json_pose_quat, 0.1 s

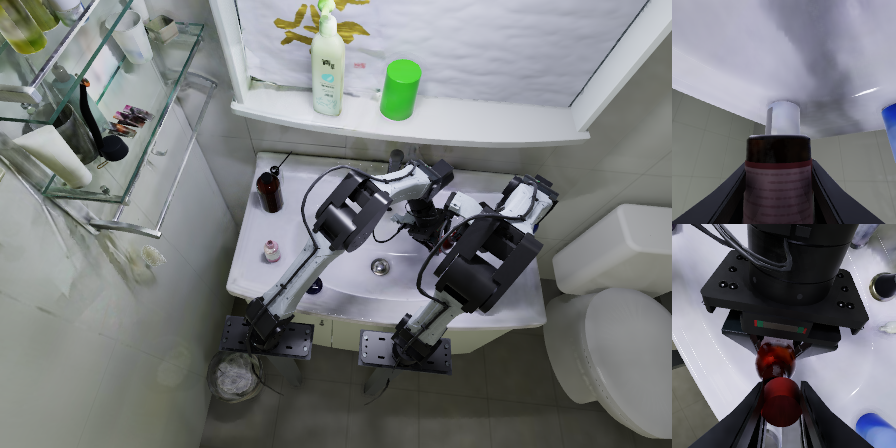R 269 -271 220, 20 38 -91, 90 -43 2, 24. L 277 -245 132, -39 -49 -78, 82 -58 -5, 38. Camera -174 -3 1031, 48 3 -88, 10 -100 2
{"right": {"position": [0.269, -0.271, 0.220], "rotation": [0.108, -0.824, -0.523, -0.189], "gripper": 0.024}, "left": {"position": [0.277, -0.245, 0.132], "rotation": [0.134, 0.834, 0.441, -0.304], "gripper": 0.038}}

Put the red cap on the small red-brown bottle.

{"right": {"position": [0.268, -0.263, 0.195], "rotation": [0.119, -0.827, -0.517, -0.185], "gripper": 0.020}, "left": {"position": [0.276, -0.244, 0.133], "rotation": [0.134, 0.833, 0.441, -0.306], "gripper": 0.018}}
